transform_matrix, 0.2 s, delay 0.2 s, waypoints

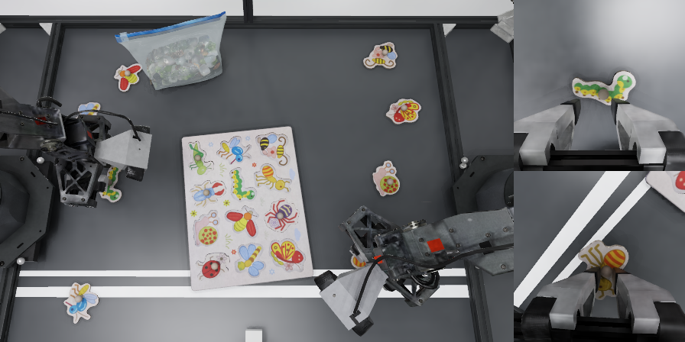R -90 -196 61, 1 0 -100, 77 64 0, 11. L 67 277 35, -1 5 -100, -100 5 1, 31. Camera -130 -13 704, 29 1 -96, 0 -100 -1
right matrix: -0.640 0.768 0.007 -0.090 0.768 0.640 -0.002 -0.196 -0.006 0.005 -1.000 0.061; gripper: 0.011
left matrix: -0.050 -0.999 -0.011 0.067 -0.998 0.049 0.045 0.277 -0.044 0.013 -0.999 0.035; gripper: 0.031

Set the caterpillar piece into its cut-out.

right matrix: 0.103 0.995 -0.010 0.030 0.995 -0.103 0.008 -0.046 0.007 -0.011 -1.000 0.081; gripper: 0.000
left matrix: -0.048 -0.999 -0.010 0.067 -0.998 0.047 0.045 0.276 -0.045 0.012 -0.999 0.035; gripper: 0.032
